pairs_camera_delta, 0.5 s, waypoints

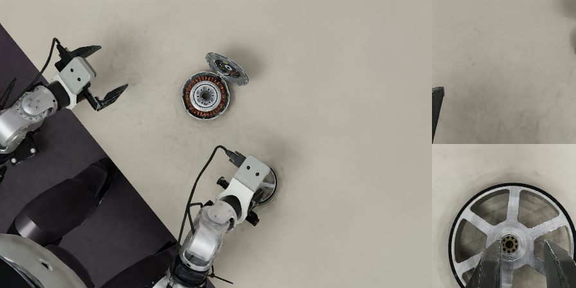R 74 79 1401, 48 -35 80, 79 58 -22, 24. L -195 -138 1352, 72 -46 52, 57 82 -7, 82. Camera 1454, 0 -9 -100

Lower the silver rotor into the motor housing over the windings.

R: position x=-5 y=-7 z=-2 rotation rx=-1.4 ry=+5.3 rz=-9.4 grip=+1 | L: position x=+0 y=+0 z=+0 rotation rx=+0.0 ry=+0.0 rz=+0.0
